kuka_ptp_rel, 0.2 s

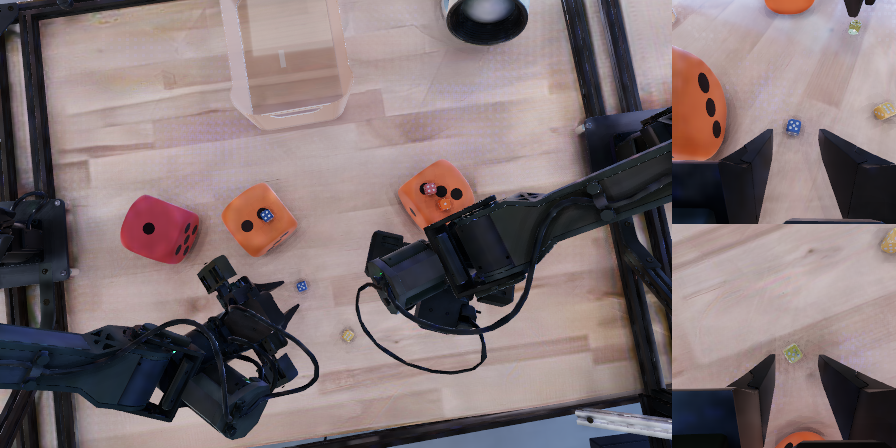R joints 18 108 67 -39 -11 -51, -137 -122 42, -24 9 -97, 36 93 0, 33. L joints -32 107 55 -12 -35 -49, -134 85 51, 29 -62 -73, -91 -42 -1, 33. Camera -97 -2 703, 9 0 -100, -14 -99 -1

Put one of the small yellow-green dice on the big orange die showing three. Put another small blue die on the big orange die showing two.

R: PTP_REL {A1 -0.96, A2 2.54, A3 2.19, A4 -2.23, A5 -2.00, A6 -12.03}
R: GRIP(33.6)
L: PTP_REL {A1 2.99, A2 4.72, A3 8.40, A4 -9.61, A5 4.67, A6 -4.79}
L: GRIP(33.9)
